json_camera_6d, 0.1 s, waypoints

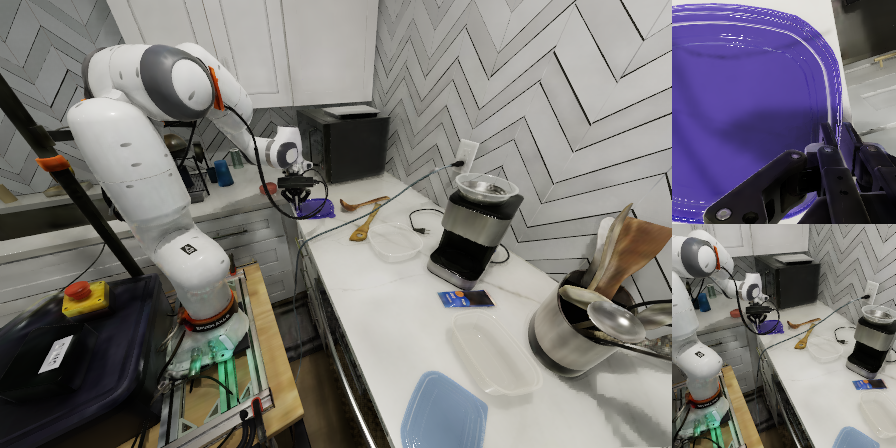R -174 -76 966, 0 82 57, -99 6 -8, 11. Camera 508, -2 -82 -58
{"arm": {"position": [-0.174, -0.076, 0.966], "rotation": [0.100, 0.571, -0.815, -0.995, 0.056, -0.083], "gripper": 0.011}}

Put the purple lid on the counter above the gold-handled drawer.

{"arm": {"position": [-0.173, -0.073, 0.965], "rotation": [0.104, 0.564, -0.819, -0.995, 0.065, -0.082], "gripper": 0.024}}
